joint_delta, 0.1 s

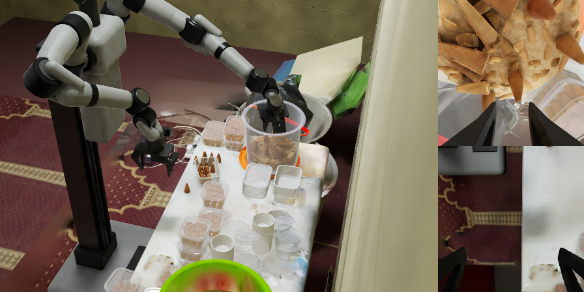R joints -70 77 -93 -135 4 47 -48, 267 -215 167, -4 -1 -100, 100 -1 -4, 89. L joints -59 8 -60 -46 -17 53 -76, 543 176 121, -13 13 -98, -89 -45 6, 31. Camera 846 -1446 1274, -23 76 -60, 96 29 0

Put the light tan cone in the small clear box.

L524483516527484486514498
